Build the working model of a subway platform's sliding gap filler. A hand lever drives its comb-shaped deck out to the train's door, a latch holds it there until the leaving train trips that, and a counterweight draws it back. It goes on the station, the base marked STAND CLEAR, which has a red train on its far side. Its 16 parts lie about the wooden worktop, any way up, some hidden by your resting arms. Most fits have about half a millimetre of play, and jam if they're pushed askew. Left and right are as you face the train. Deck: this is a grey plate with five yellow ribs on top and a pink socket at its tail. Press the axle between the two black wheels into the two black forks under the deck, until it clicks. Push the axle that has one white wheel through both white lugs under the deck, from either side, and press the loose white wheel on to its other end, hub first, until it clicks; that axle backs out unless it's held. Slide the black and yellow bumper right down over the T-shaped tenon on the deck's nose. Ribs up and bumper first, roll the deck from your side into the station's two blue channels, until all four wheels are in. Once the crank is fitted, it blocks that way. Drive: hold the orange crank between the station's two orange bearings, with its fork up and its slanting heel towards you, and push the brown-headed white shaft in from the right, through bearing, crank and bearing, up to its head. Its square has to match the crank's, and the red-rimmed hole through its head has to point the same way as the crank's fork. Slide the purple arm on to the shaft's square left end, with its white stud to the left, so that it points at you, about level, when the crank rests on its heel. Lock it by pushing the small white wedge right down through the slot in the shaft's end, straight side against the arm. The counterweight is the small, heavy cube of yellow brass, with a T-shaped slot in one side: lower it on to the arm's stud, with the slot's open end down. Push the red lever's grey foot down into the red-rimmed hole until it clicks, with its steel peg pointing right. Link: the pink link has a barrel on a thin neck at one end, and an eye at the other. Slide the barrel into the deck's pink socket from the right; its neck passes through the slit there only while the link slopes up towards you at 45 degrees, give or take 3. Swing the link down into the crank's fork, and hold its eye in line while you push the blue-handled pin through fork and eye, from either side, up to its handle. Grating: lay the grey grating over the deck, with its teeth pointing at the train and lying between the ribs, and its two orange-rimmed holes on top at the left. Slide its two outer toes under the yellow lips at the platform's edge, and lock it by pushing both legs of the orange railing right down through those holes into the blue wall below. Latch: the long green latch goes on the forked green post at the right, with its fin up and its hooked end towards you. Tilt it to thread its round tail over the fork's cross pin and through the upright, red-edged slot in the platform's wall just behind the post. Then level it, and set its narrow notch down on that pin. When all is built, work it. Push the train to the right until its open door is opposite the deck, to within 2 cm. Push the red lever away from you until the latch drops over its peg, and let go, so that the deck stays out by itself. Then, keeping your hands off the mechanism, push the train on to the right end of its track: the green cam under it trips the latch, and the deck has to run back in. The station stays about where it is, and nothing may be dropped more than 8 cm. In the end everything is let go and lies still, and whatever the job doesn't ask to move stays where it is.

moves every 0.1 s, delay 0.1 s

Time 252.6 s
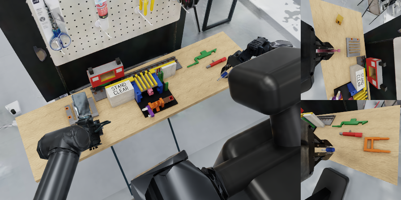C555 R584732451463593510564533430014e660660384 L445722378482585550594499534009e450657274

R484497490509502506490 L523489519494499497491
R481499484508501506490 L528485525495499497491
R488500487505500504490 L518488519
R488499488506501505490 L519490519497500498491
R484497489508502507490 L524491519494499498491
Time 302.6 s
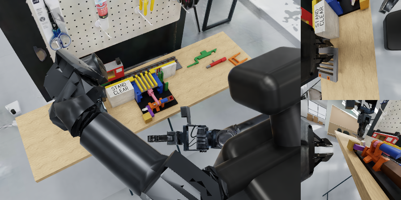C555 R500748379408536513538583540021e625686373 L445728407490597522409500459021e459617337

R517492513504495496500 L513477507
R516493512504495496500 L517482508e497492496
R520492509505491494500 L525482508e498492496
R525489517506491494500 L534478512502499499490
R516492514504495496500e515487509 L521483509
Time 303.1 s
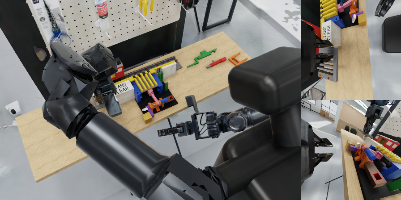C555 R511744384411545503540576552021e635677383 L456718409489597522409499458021e458611335

R516493512504495496500e514488508 L523488509
R520492511504492495500 L528489511
R525491518506491493500 L536488514
R516492515505495496500 L524491511
R515492514505495496500 L524494511501499500490
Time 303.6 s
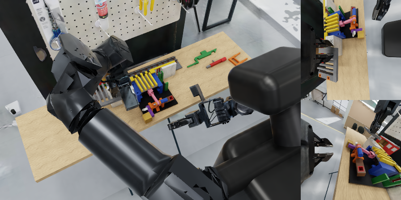C555 R521740390415553496539568562021e642668389 L470713413489597523409500458021e461608337

R520494511504492494500 L529495512
R523491518506491494500 L538496514
R515493514505494496500 L526498509
R514493514504494496500 L525499510e506510507
R519493512504492494500 L530500512e508513510
